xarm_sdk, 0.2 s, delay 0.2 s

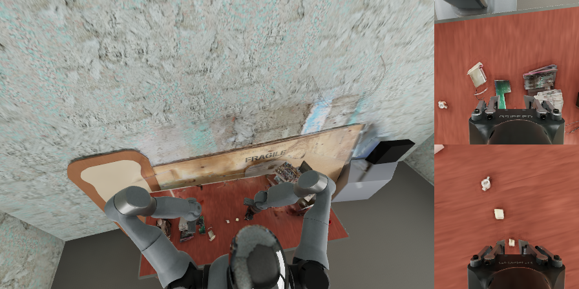R 409 -91 14, 6 25 -97, 96 -27 -1, 25. L 320 231 124, 7 0 -100, -1 100 0, 46. Camera -94 80 1293, 69 0 -72, -3 -100 -3
right.set_servo_cartesian([408.8, -91.3, 13.9, -179.7, -14.8, 74.5])
right.set_gripper_position(208)
left.set_servo_cartesian([319.8, 230.9, 124.2, 179.9, 3.8, -179.4])
left.set_gripper_position(384)

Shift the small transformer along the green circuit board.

right.set_servo_cartesian([408.9, -91.1, 13.6, -179.8, -14.9, 74.5])
right.set_gripper_position(222)
left.set_servo_cartesian([310.6, 188.5, 112.5, 180.0, 1.8, -168.0])
left.set_gripper_position(389)
